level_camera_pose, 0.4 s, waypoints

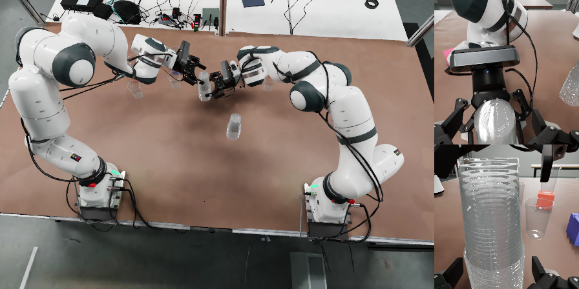R -58 1057 775, -93 34 -12, -13 0 99, 89. L -49 947 771, 84 53 -8, -9 0 -100, 90. Camera 1124, 1 92 39, 100 -1 0
R486764444407534488487500599089 L488737443584553492491500400090

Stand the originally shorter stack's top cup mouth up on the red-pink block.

R486764444407534488487501599087 L488737443584553492491500400086
